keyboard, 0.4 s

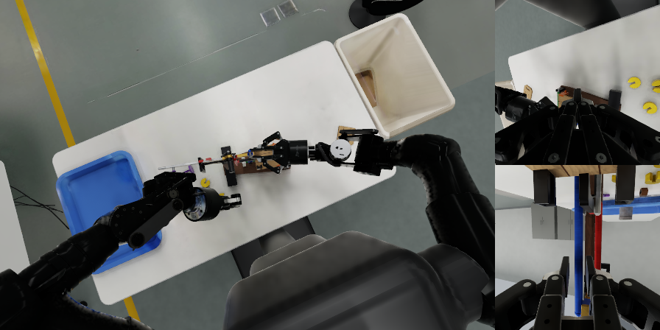R 21 776 131, -97 26 2, -1 0 -100, 20. L -31 688 -23, 51 86 -2, -84 50 -19, 0. Camera 926, 0 99 12, 100 0 0

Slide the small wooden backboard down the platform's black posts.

R> d25 r28 s1
